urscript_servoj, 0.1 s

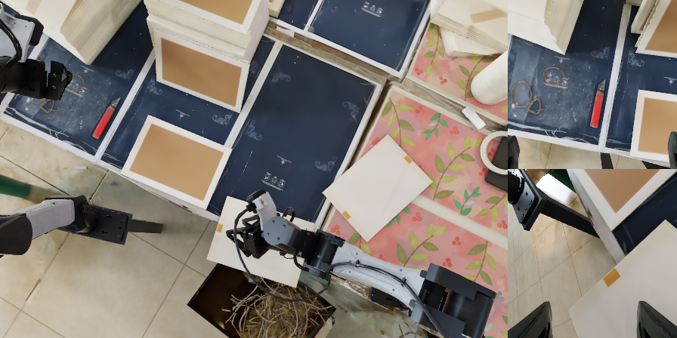R joints 79 99 47 14 -8 46, 64 33 87, 1 80 -60, 61 -48 -63, 56. L joints 14 76 98 -85 6 12, 269 462 312, 46 0 -89, -1 -100 0, 98. Camera 50 -6 1062, 16 4 -99, 22 -97 0
servoj([1.3789, 1.7220, 0.8263, 0.2472, -0.1405, 0.7993]) # right
rq_move(111) # right
servoj([0.2368, 1.3339, 1.7081, -1.4815, 0.1073, 0.2179]) # left
rq_move(1) # left

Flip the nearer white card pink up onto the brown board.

servoj([1.5615, 1.6598, 0.7528, 0.2690, 0.2066, 0.4797]) # right
rq_move(119) # right
rq_move(0) # left
